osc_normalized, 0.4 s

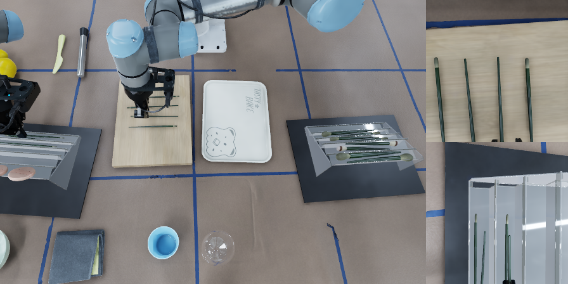R 485 -491 82, 26 -3 -96, 96 -10 26, 3. L 406 -156 56, 1 -3 -100, 100 -5 1, 22. Camera 847 -13 808, -40 8 -91, 6 100 6

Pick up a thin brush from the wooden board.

[0.000, 0.000, 0.000, 0.000, 0.000, 0.000, 1.00, 0.000, 0.000, 0.000, 0.005, 0.002, 0.000, 0.50]
